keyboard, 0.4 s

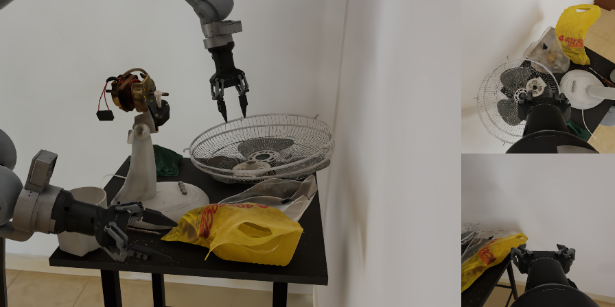R -90 436 704, 96 28 0, 0 -1 -100, 102. L 12 413 1276, 20 97 -17, -85 9 -52, 54. Camera 618, 0 38 93, 100 0 0

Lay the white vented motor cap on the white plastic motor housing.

L> d16 f43 w13 j1 x1
